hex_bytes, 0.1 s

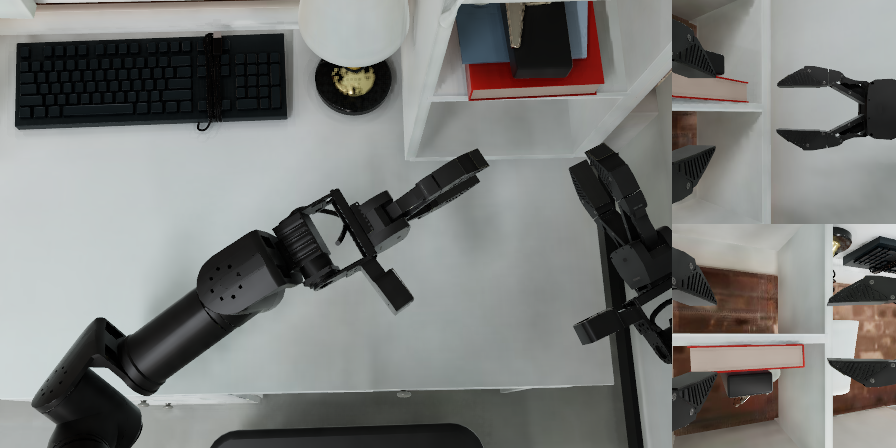R 328 954 332, -45 -2 89, 0 -100 -2, 65. L 182 961 323, 86 -1 52, 0 100 1, 65. Camera 1198, 0 97 25, 100 0 0

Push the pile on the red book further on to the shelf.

7FF7FF7F680080080065C80580180080080080065E
